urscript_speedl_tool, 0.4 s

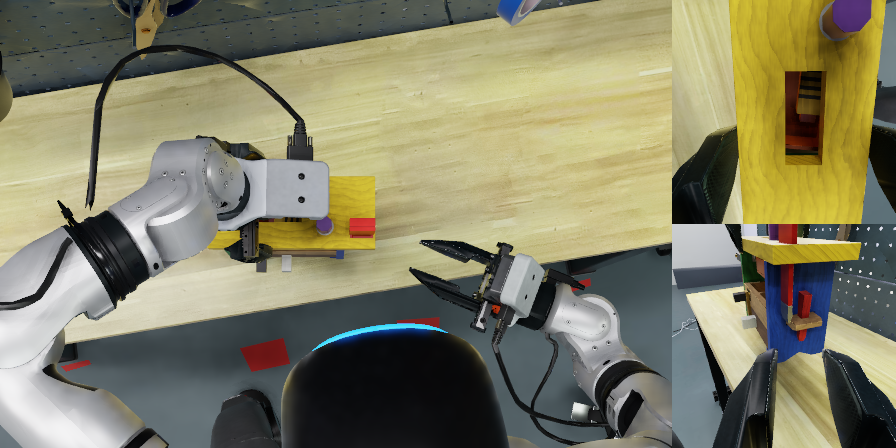R 90 913 117, -93 -1 38, 38 0 93, 26. L -69 861 156, 26 97 1, 0 1 -100, 70. Camera 1029, 0 99 17, 100 0 0

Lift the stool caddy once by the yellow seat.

speedl(in_tool([0.000, 0.000, 0.000, 0.00, 0.00, 0.00]), a=5) # right
rq_move(174) # right
speedl(in_tool([-0.003, 0.002, 0.003, 0.01, 0.00, 0.00]), a=5) # left
rq_move(166) # left
